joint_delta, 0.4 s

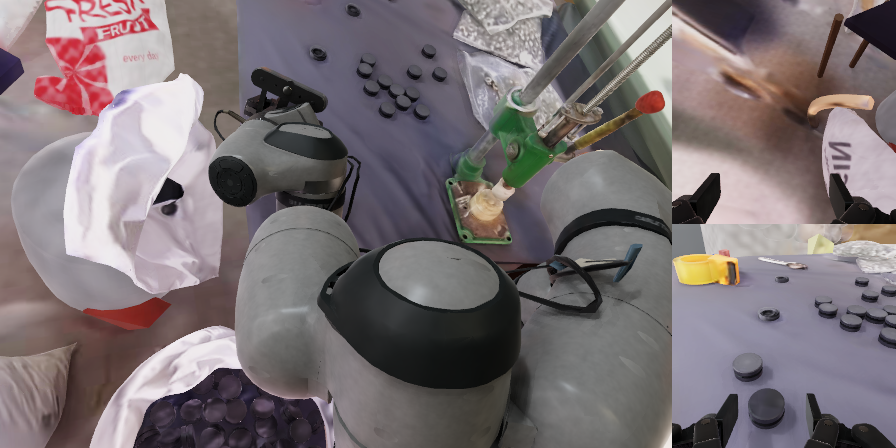R joints -86 -79 121 -138 2 171 108, 534 -470 30, 51 -74 -44, -82 -58 1, 60. L joints 8 -63 5 -163 -1 127 12, 349 534 395, 47 0 -89, -1 -100 0, 89. Camera 84 5 690, 26 -50 -82, -56 -77 29

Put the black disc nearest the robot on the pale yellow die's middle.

R476465512527503512517501
